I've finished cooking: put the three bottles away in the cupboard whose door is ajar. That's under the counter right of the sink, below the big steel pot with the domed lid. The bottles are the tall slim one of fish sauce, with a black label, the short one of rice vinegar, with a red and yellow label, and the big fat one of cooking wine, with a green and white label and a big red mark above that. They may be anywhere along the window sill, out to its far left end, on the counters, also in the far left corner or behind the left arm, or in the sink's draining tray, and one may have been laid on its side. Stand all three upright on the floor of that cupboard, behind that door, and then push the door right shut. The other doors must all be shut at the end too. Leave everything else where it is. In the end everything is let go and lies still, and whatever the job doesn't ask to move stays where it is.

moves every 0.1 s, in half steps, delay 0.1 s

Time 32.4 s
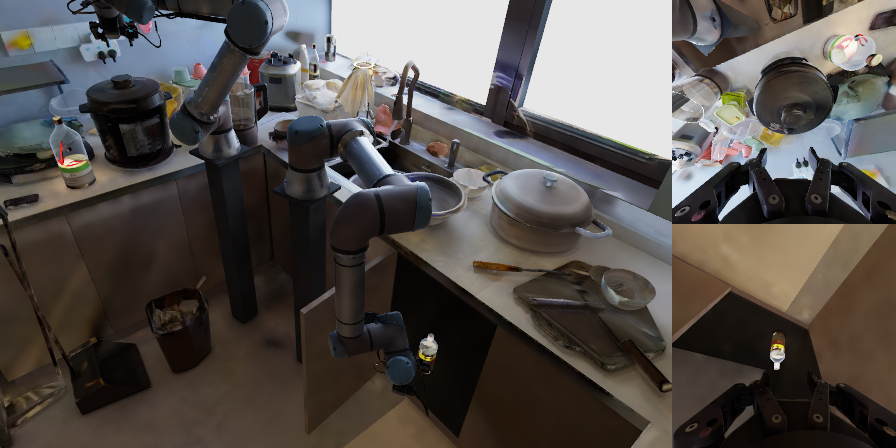C537 R569816485526570566407500537062 L310614647474576560407497464068

L342558344509460501500
L346568345509460501500
L355582345507462502500
L364596346507464502500
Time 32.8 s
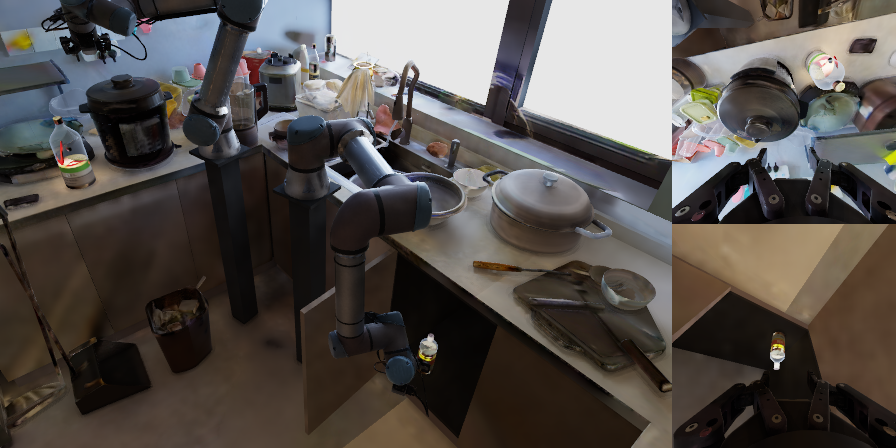C537 R569816485526570566407500537062 L291621629464574557414498449068

L379610351507466502495
L390620358507468502495
L409614374505474502495
L424606390504476500490
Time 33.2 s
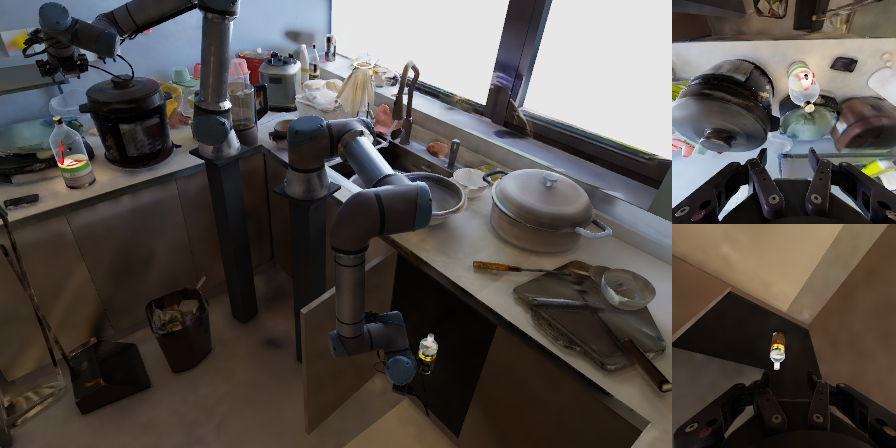C537 R569816485526570566407500537062 L276634612456572554422499437064

L444586414504482500500
L457568433504486500500
L471546458502490499500
L481526473
